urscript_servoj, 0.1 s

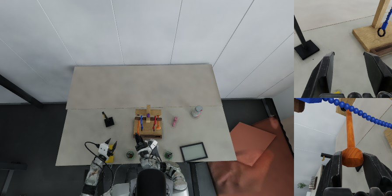R joints -43 -4 62 -23 64 -33 -75, 283 79 180, 91 35 -20, -3 -44 -90, 24. L joints 35 62 31 -33 -65 16 -13, 255 226 132, 87 -34 -35, -36 -93 1, 37. Camera 78 22 1104, 44 1 -90, 3 -100 1
servoj([-0.7532, -0.0725, 1.0736, -0.4005, 1.1144, -0.5672, -1.3075]) # right
rq_move(182) # right
servoj([0.6067, 1.0871, 0.5326, -0.5792, -1.1358, 0.2742, -0.2229]) # left
rq_move(141) # left

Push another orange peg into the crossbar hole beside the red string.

servoj([-0.7587, -0.0718, 1.0779, -0.4069, 1.1064, -0.5682, -1.3075]) # right
rq_move(223) # right
rq_move(138) # left
